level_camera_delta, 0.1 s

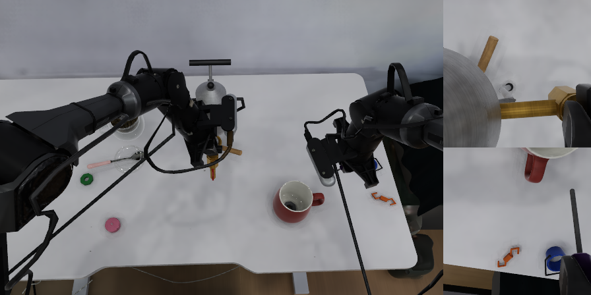R 265 634 316, 13 99 9, -28 -5 96, 11. L -16 643 358, 36 93 -1, 0 -1 -100, 10. Camera 850, 1 87 49, 100 -1 0

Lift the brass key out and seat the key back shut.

R500500500500500500489 L500500500500500500490
